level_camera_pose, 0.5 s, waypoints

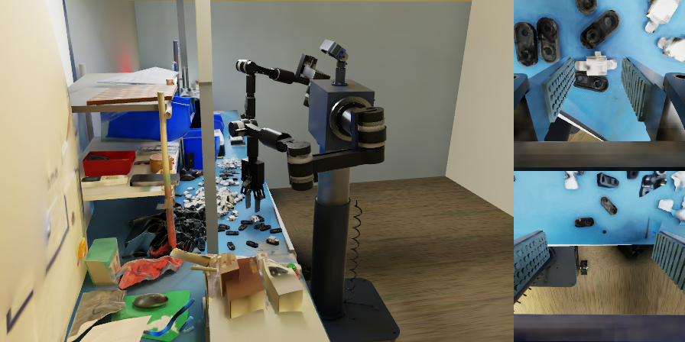R -35 624 2215, -2 100 -1, -11 1 99, 84. L -17 791 1730, 0 100 0, -72 0 69, 43. Camera 857, 0 34 94, 100 0 0
R491656804498600499489501599084 L496698682500600500428500569043

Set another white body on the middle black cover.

L497707683500600500425500567036
